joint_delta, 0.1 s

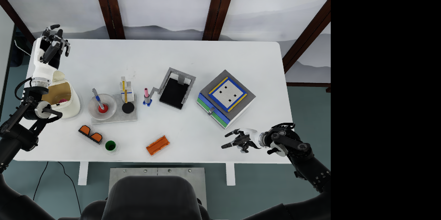R joints 102 -67 -46 96 -1 19 -20, 318 -276 159, 8 95 -30, 60 -29 -75, 90, tips -54 103 180, -55 208 187, -61 125 142, -81 131 131, -100 135 121. L joints -65 52 -27 -83 -27 16 -21, 580 269 490, 48 -44 76, 85 46 -27, 21, tips 44 111 194, 51 162 206, 49 121 147, 71 121 140, 92 120 134. Camera 59 -41 1165, 36 -1 -93, 0 -100 1

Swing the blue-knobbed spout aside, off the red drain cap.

L485487534516619481495499
